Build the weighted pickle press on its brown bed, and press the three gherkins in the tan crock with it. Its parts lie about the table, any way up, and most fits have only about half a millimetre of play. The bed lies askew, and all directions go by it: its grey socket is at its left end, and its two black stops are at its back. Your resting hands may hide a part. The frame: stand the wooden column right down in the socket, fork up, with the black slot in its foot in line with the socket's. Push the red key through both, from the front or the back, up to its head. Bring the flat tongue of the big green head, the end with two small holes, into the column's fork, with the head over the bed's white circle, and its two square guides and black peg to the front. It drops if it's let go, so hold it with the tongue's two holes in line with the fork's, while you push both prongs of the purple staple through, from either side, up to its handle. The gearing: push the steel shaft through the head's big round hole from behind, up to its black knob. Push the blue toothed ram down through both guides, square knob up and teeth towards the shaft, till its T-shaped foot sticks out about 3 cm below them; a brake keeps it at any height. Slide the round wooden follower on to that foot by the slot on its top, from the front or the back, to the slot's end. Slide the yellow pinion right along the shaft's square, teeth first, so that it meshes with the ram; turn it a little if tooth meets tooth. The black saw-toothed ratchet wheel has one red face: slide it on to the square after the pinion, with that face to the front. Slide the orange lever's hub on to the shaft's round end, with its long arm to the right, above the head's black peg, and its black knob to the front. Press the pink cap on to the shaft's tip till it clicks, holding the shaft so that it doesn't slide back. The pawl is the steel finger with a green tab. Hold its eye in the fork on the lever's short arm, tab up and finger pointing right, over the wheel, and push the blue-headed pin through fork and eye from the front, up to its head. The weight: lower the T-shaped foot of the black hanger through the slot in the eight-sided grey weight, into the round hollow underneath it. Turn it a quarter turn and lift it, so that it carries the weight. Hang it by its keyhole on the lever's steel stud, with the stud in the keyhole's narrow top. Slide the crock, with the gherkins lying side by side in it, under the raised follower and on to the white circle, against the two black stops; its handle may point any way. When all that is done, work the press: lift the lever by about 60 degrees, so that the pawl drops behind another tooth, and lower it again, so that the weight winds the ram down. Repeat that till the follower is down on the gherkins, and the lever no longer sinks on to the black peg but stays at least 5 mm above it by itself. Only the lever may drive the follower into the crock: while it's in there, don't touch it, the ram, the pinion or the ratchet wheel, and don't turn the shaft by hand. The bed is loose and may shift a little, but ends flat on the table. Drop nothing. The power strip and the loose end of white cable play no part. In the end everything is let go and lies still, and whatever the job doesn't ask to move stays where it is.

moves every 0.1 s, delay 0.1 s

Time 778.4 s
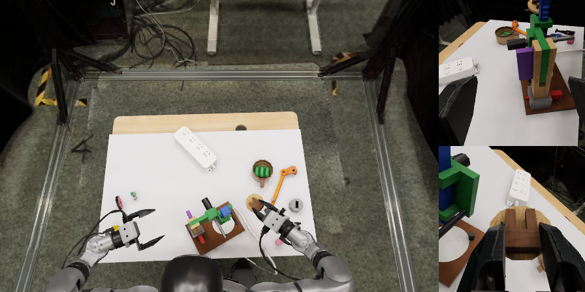C568 R529753299433529568562471573028e570706242 L451742283585527544544507411078e409696236

R504528486498508504490 L477514484494492494500
R501526483497508504490e492522485 L486509491496495497500
R497529479496508506490e489525482 L494505495497498499500
R493535475495510509490 L497506494496499500500
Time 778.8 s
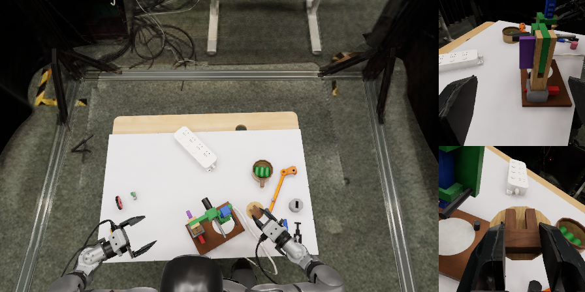C568 R528764293439527574571478566028e567716238 L446744280584523549550503413078e409699234

R497522484497507505490 L497507494496499501500
R493519479495507505490 L497507494496499501500
R487519473493507507490 L497507493496500501500
R481522468491508509490 L497507493496500501500
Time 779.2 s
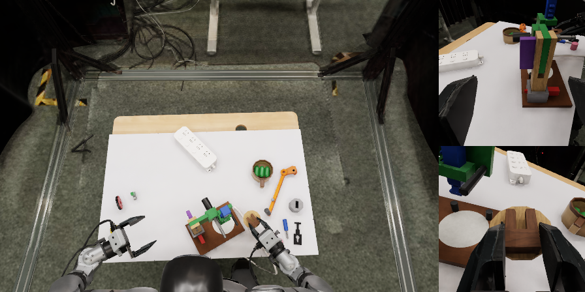C568 R526771288445525580580486559028e563723233 L446744280584523549550503413078e409699234

R472516471490507509490 L497507493496500501500
R468510475489506507490 L497507494496499501500
R464507477489505507490 L497507494496499501500
R470505480490503506490 L498507493496499501500
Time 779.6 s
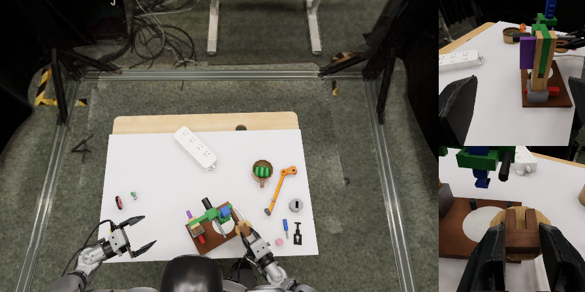C568 R518775282451529583586497551028e560726229 L446744280584523549550503413078e409699234

R475504488493501504490 L498507493496500501500
R479502494495500503490 L498507493496500501500
R480501497496499502490 L498507492496500501500
R483500496496499503490 L498507492496500501500
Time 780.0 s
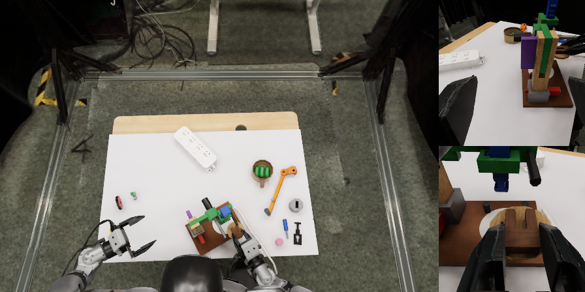C568 R512775283453531583587501549028e559727228 L446744281584523550551503414078e409699234

R485501495496499502490e497502496 L498507492496500501500
R486501495496499503490 L497507493496500501500
R488500496497499502490 L498507493496500501500
R487500496497498502490 L498507492496501501500
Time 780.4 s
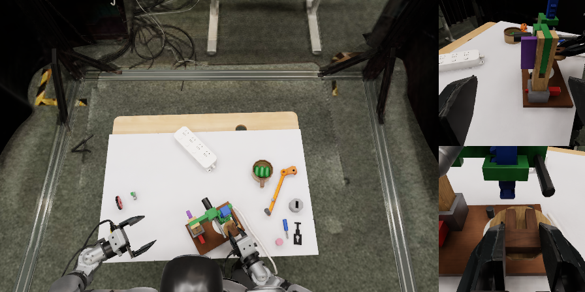C568 R510775284454532583588502548028e558728229 L446744281584523550551503414078e409699234

R487500496497499503490 L498507492496501501500
R489500495498499503490 L498507493496500501500
R492500493498500503490 L498507493496500501500
R494500493498499502490 L498507493496500501500
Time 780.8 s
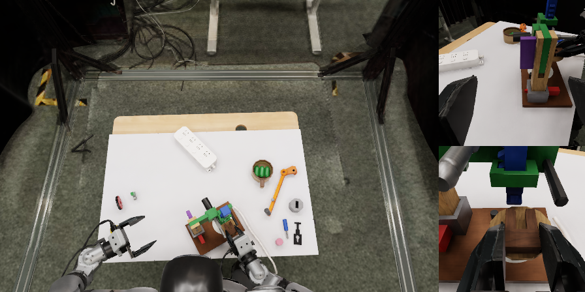C568 R508774285453532582587502549028e558729229 L446744280584523550550502414078e409699234

R494501493498499502490 L498507493496500501500
R494501492497499502490 L498507493496500501500
R494501492497499502490 L498507493496500501500
R494501492497499502490 L498507493496500501500
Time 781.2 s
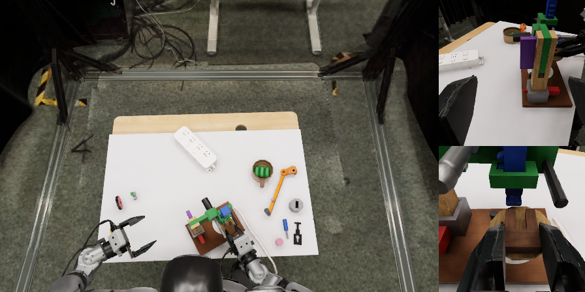C568 R508774285453532582587502549028e558729229 L446744280584523550550502414078e409699234

R494501492498499502490 L498507493496500501500
R494500492498499502490 L497507493496500501500
R495501492498499502490 L498507493496500501500
R495501492498499503490 L498507493496500501500
R494501492498499503490 L498507493496500501500
R495501492498500502490 L498507493496500501500
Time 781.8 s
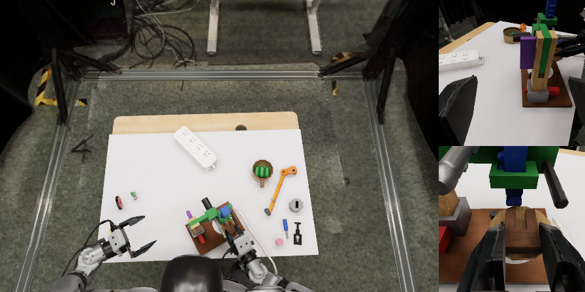C568 R508774285453532582587502549028e558729229 L446744280584523550550502414078e409699234

R494501491498499502490 L498507493496500501500
R494501491497499502490 L498507493496500501500
R494501491497499502490 L497507493496500501500
R494501491497499502490 L498507493496500501500
R494501492498499503490 L498505494497500501500
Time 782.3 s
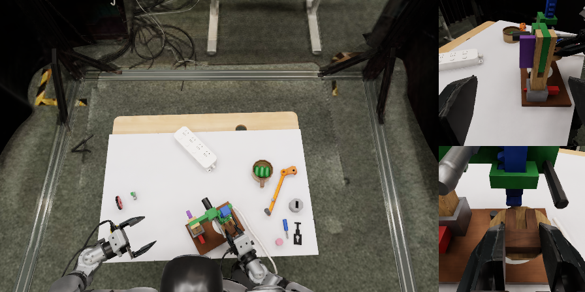C568 R508774285453532582587502549028e558729229 L446745280584523549550502414078e409699234

R494501491498499503490 L498505495
R495501492498499502490 L498505495
R495501492498499502490 L498505495
R495501491497499502490 L499504495
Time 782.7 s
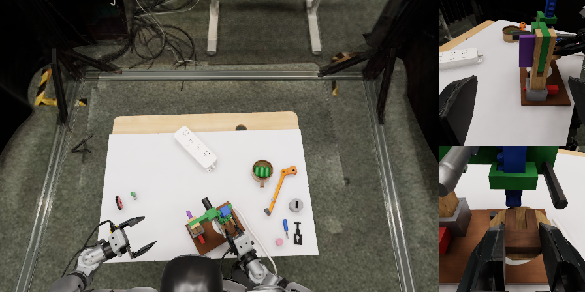C568 R508774285453532582587502549028e558729229 L446745280584523549550502414078e409699234

R495501491497499502490 L499504495
R494501491497499502490 L499503496
R494501492498499502490 L498503497
R494502491498499502490 L498503497
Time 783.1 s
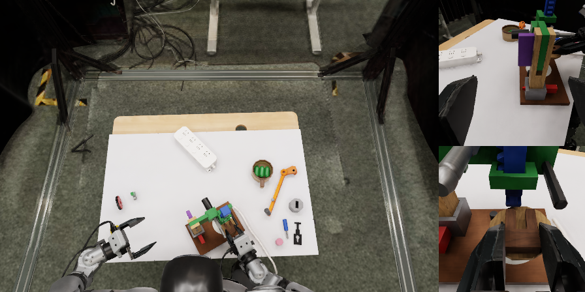C568 R508774285453532582587502549028e558729229 L446745279584524549551501414078e409699234

R494501492498499503490 L498503497
R494499493497499503490 L499503497
R493497495497500503490 L499503497
R493496497497500503490 L499503497
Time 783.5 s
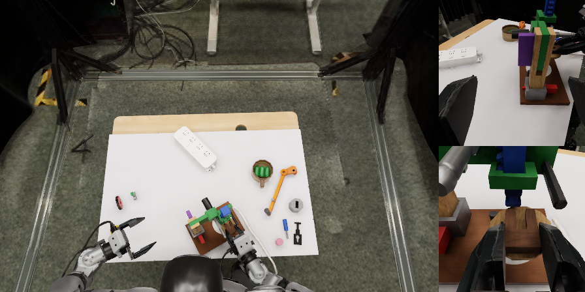C568 R508774285453532582587502549028e558729230 L446745279584524549551501414078e409699234

R492495498497500503490 L499502497
R494497497497500503490 L499502497
R494499494497500502490 L499503497
R495500493498500503490 L498503497
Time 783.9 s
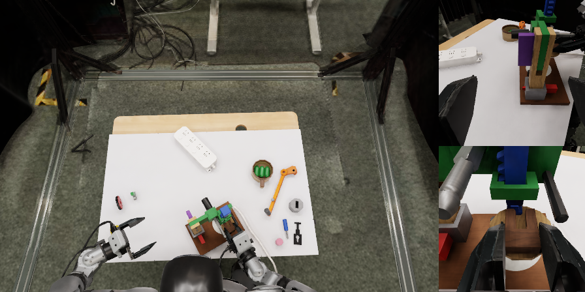C568 R507773287453533582587503549028e558728230 L446745279584524549551501414078e409699234

R495500493498499503490 L499503497
R495500493498499503490 L499502497
R495500493498499502490 L499503497
R495500493 L499503497
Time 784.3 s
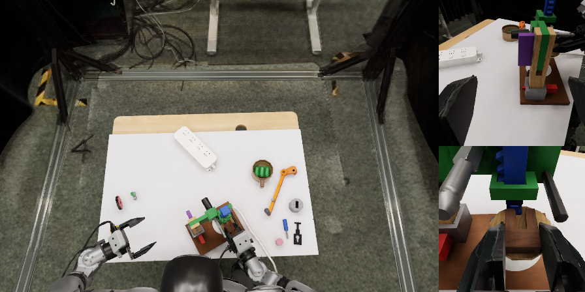C568 R507773287453533582587503548028e558728230 L446745279584524549551501414078e409699234

R495500493 L499503497
R495500493498499503490 L499502497
R495500493498499503490 L499502497
R495500494498500502490 L499503497
R495500494 L498503497
R495500494 L498503497
R495500493499499502490 L499502497
R495500493499499502490 L499503497
R496500495 L499503497
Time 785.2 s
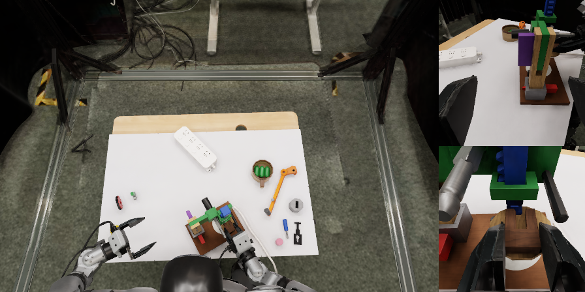C568 R507773286454533582588503548028e558728230 L446745279584524549551501414078e409699234

R496500495 L499503497
R496500495 L499503497
R497500495 L499502497
R496500495 L499503497
R497500496 L499503497
R497500496 L499503497
R497500496 L499503497
R497500496 L499502497
R497500496 L499503497
R497500496 L499503497
R498500497 L499503497
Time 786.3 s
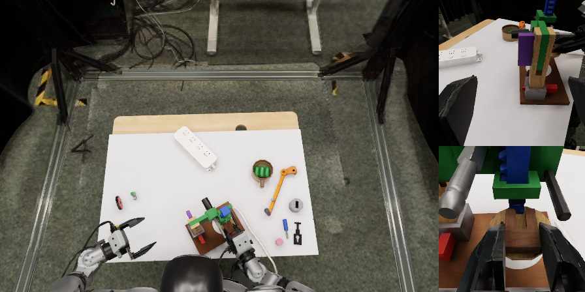C568 R506773285453533582588505548028e558728230 L446745279584524549551501414078e409699234

R499500498 L499502497
L499503497
L499503497
L499503497
L499502497
L499503497
R499500500499499501490 L499503497
R499500500498499502490 L499503498
R500500500498499502490 L499502497
L499502497
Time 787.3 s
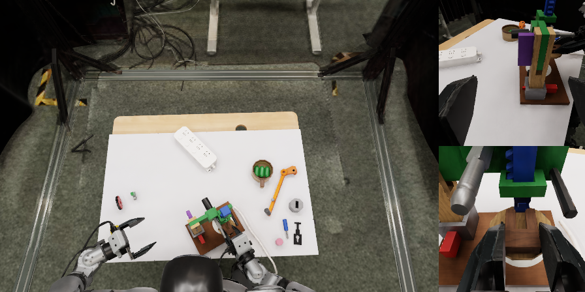C568 R506773285451534581587507549028e558728230 L446745279584524549551501414078e409699234

L499503497
L499503498
L499503497
L499503497
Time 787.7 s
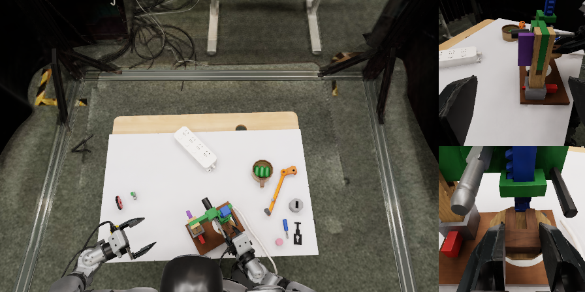C568 R506773285451534581587507549028e559728230 L446745279584524549551501414078e409699234

L499502497
L499502497
L499503497
L499503498
L499503498
L499503497
L499502497
L499502497
L499502498
L499503498
L499503498
L499503498
L499502497
L499502497
L499502497
L499503498
L499503498
L499502498
L499502498
R499500501 L499502498
R499500502 L499502498
R499500503 L499502498
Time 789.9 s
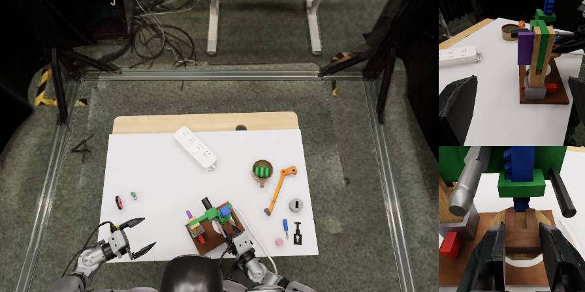C568 R506773285451534580587507550028e559728230 L446745279584524549551501414078e409699234

R498500503 L499502498
R498500503 L499502498
R498500503 L499502498
R497500505 L499502498
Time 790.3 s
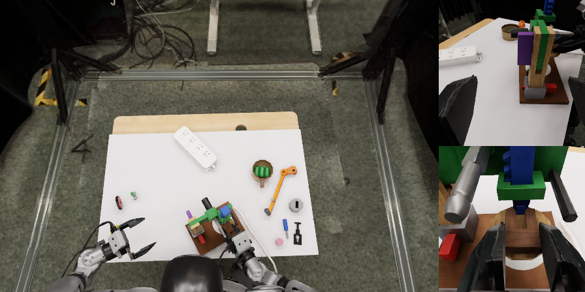C568 R506773286451534580587507549028e558728231 L446745279584524549551500414078e409699234

R496500507 L499501499
R495500507
R500500500
R500500500
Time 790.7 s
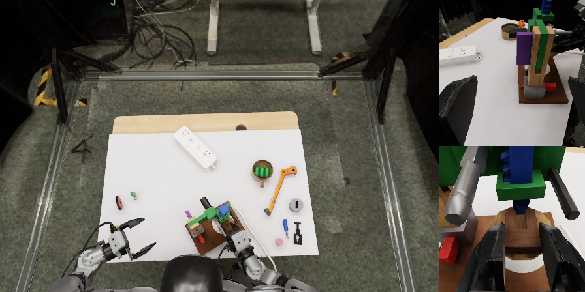C568 R505772287452534581587507549028e558728232 L446746279584525549551500414078e409699234

hold
hold
hold
hold
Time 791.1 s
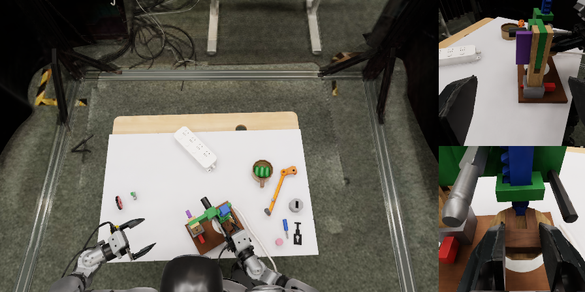C568 R505773287452534581587507549028e558728231 L446746279584525549551500414078e409699234

R500500499501499500490
R500500497501498500490
R500500497
R500500497
R500500498
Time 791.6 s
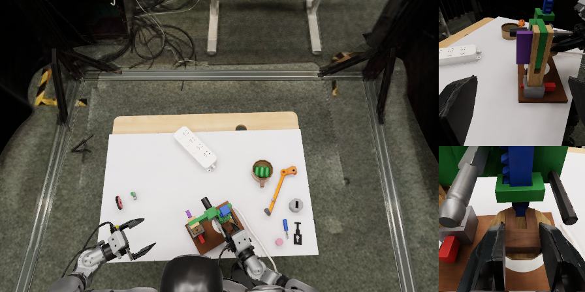C568 R505773287451533580586508550028e558728231 L446746279583525549551500414078e409699234

R500501498
R500500498
hold
hold
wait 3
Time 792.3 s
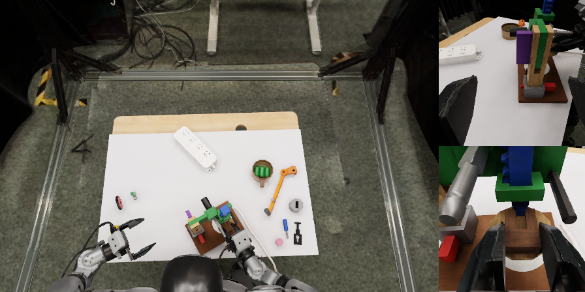C568 R505773287450533580586507550028e558728231 L446746279583525549551500414078e409699234

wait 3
R499501500
R499501502
R498501502
R497501503
R497501504500499499490
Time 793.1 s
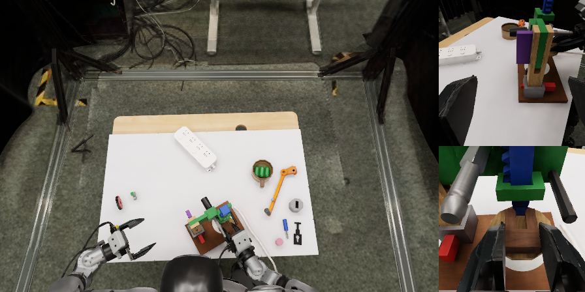C568 R505773287451533580586507550028e558728231 L446746279583525549551500414078e409699234

R497501504
R496501505
R495501506
R496501506
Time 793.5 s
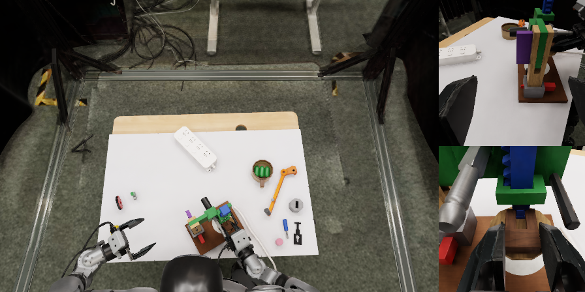C568 R504773288450533580586505551028e558729232 L446746279583525549551500414078e409699234

R495501507
R495501508
R495501507
R496501506
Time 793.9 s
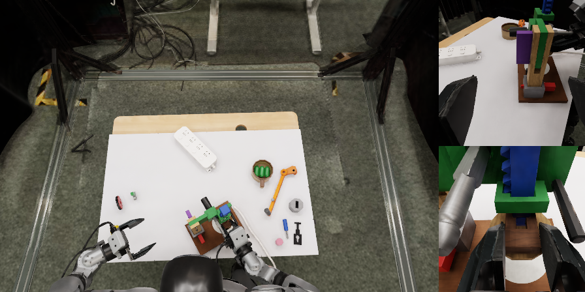C568 R503773290450533580586505551028e557729234 L446746279583525549551500414078e409699234

R495500507
R495500507
R496500505
R497500503
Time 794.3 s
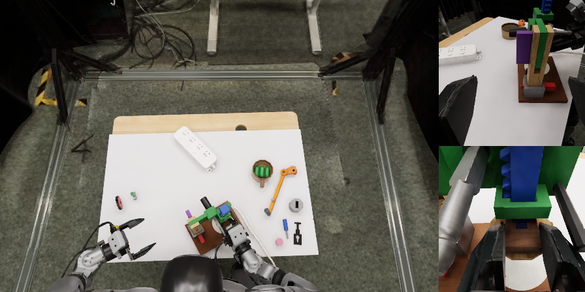C568 R503773291451533580586505551028e557730235 L446746279583525549551500414078e409699234

R497500502
R497500502
R500500500
R500500500500500500490
hold
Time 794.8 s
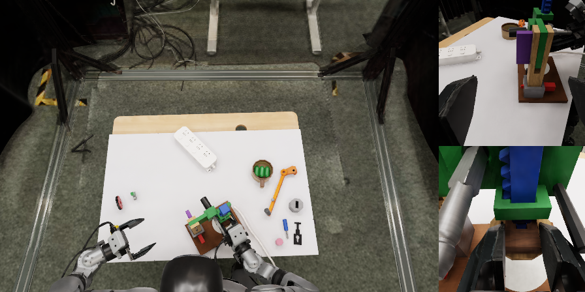C568 R503772292450533580586505551028e557730235 L446746279583525549551500414078e409699234

hold
R499499502
R498497504501500501490
R497496505
R497494506502500502490
R497495506
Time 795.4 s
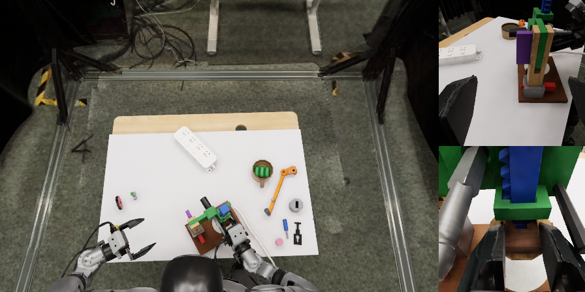C568 R502772292451533580586505551028e556730235 L446746279583525549551500414078e409699234

R497495505
R498496504
R498496504
R499496504
R499496504
R499496504
R498496504
R498496504
R499496504
R499496504
R499496504
R498496504
R498496504
R498496503
R499496503501500501514 L495503501501501507500
R499496503501500501507 L488505501501502515500
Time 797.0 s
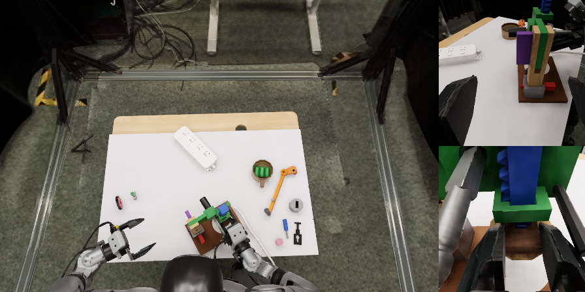C568 R502772292450533580586505551028e557730235 L445746279583526549551500414078e409698234

R504493494501500501505 L484509500502503521500
R511489487 L484510500502503522500
R522486484499496502500 L485511500502503521500
R531486487498491502500 L484511501502503522500
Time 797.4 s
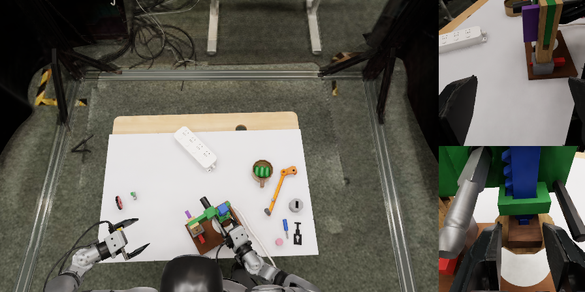C568 R504770288447533578584506554034e560727234 L439749279575546548547514413078e409693234

R526489495498493502500 L491508500501503514500
R526488501498493503500 L491508500501503514493
R529489502497490504500 L489510501502503516493
R541485504498489503500 L485512502502503521490
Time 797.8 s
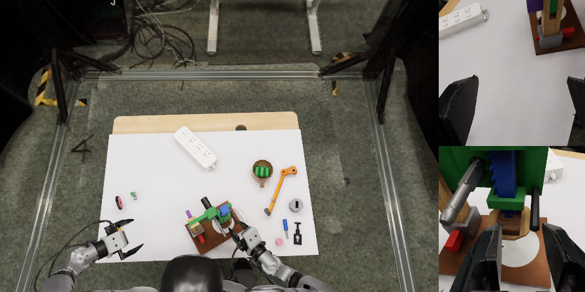C568 R514766287437534570576510564034e566719233 L434752279566560546541523412072e410689234

R542483506500490503500 L484513501502504522493
R530488505501495502500 L489509501502503515500
R531486504502495501500e505489496 L489510501502503514494
R534483502503493501500 L487511502502502517494
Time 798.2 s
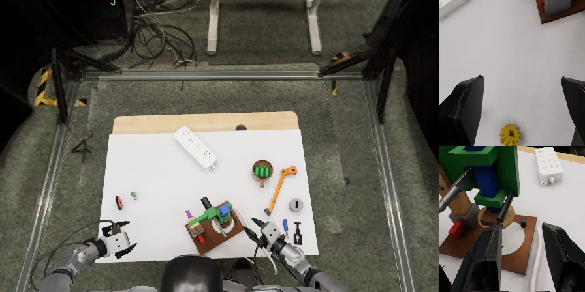C568 R523761287427530561567514573034e570712234 L429756278554571545533531411064e410686234

R531486503503496499500 L490508502502502514500
R532484503505496498500 L489510502502503515500
R534481499505493498500 L487512502502503517500
R541477496506491497500 L483515503502503521500
